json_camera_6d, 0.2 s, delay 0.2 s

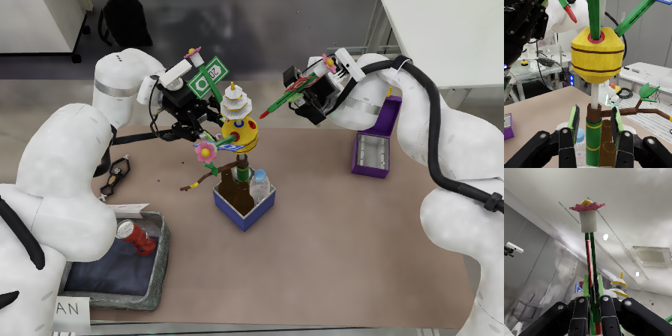R 75 -137 676, -41 15 -90, -51 -86 9, 9. L -72 -76 826, 72 59 -36, -69 63 -36, 43. Camera 952, 0 -51 -86
{"right": {"position": [0.075, -0.137, 0.676], "rotation": [0.755, -0.493, -0.432, -0.507, -0.857, 0.090], "gripper": 0.009}, "left": {"position": [-0.072, -0.076, 0.826], "rotation": [-0.012, -0.505, -0.863, -0.693, 0.626, -0.357], "gripper": 0.043}}

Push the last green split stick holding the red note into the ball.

{"right": {"position": [0.073, -0.136, 0.677], "rotation": [0.754, -0.498, -0.429, -0.512, -0.854, 0.091], "gripper": 0.000}, "left": {"position": [-0.072, -0.076, 0.826], "rotation": [-0.012, -0.506, -0.863, -0.693, 0.626, -0.357], "gripper": 0.042}}
